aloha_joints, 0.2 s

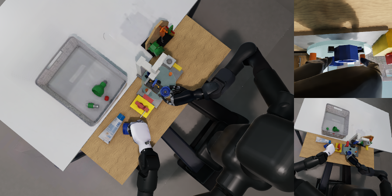R joints -37 -35 72 -31 -113 3 35, 376 -52 63, 77 -2 -63, 6 100 4, 55, tips -31 88 162, -35 159 176, -32 94 110, -52 98 108, -68 101 103. L joints -31 50 -43 -32 63 -2 -42, 388 175 47, 32 22 -92, 58 -81 1, 49, tips -7 104 161, -6 175 166, 9 105 109, 27 109 111, 48 115 108. Camera 356 140 1351, 6 -8 -99, -81 -59 0
[-0.545, 0.873, -0.750, -0.563, 1.092, -0.028, -0.726, 0.79, -0.007, 0.104, 0.161, -0.006, 0.175, 0.166, 0.009, 0.105, 0.109, 0.027, 0.109, 0.111, 0.048, 0.115, 0.108, -0.643, -0.618, 1.265, -0.543, -1.968, 0.050, 0.605, 0.90, -0.031, 0.088, 0.162, -0.035, 0.159, 0.176, -0.032, 0.094, 0.110, -0.052, 0.098, 0.108, -0.068, 0.101, 0.103]

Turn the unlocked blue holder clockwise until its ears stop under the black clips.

[-0.545, 0.873, -0.750, -0.563, 1.092, -0.028, -0.726, 0.76, -0.007, 0.104, 0.161, -0.006, 0.175, 0.166, 0.009, 0.105, 0.109, 0.027, 0.109, 0.111, 0.048, 0.115, 0.108, -0.697, -0.690, 1.258, -0.584, -1.895, 0.022, 0.516, 0.99, -0.031, 0.089, 0.162, -0.035, 0.159, 0.176, -0.032, 0.094, 0.110, -0.052, 0.098, 0.108, -0.068, 0.101, 0.103]
